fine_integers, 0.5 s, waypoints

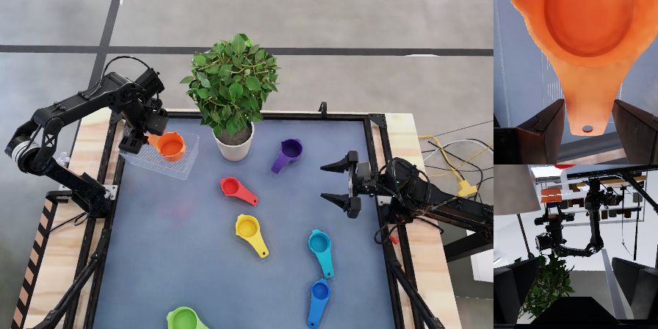R 44 -216 180, 9 99 -9, -99 10 9, 80. L 203 308 128, -1 -6 -100, -96 27 0, 35. Camera -314 1 1035, 43 0 -90, 2 -100 1
4384,-21558,17968,-11521,13857,11635,7980,20304,30839,12823,18698,-24649,609,3458

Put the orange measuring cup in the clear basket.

4389,-21559,17961,-11519,13861,11633,7980,20457,30753,7152,18706,-24685,605,0
